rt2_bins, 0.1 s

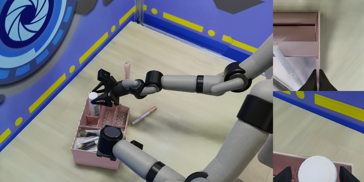R 643 136 139, 77 47 -43, 52 -85 0, 49. L 476 304 109, 16 5 -99, -37 93 -2, 2. Camera 119 726 1133, 31 -55 -78, -86 -51 1

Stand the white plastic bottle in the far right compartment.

0 128 128 128 128 128 128 113 128 128 128 128 128 128 255
